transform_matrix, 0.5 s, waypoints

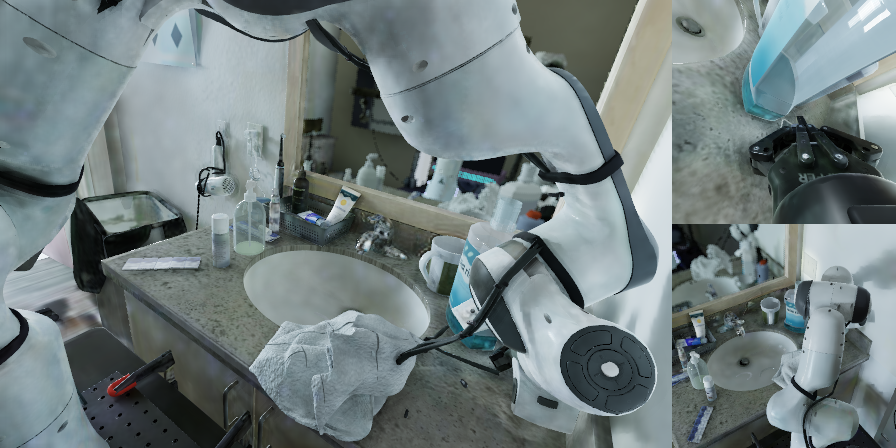R 547 -444 20, 82 9 -57, 49 -61 62, 0. Camera -35 -369 403, 80 45 -39, 53 -84 11
matrix: 0.294 0.494 0.818 0.547 0.785 -0.613 0.088 -0.444 0.545 0.617 -0.568 0.020; gripper: 0.000

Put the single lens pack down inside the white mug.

matrix: 0.309 0.488 0.816 0.540 0.783 -0.618 0.072 -0.446 0.539 0.617 -0.573 0.014
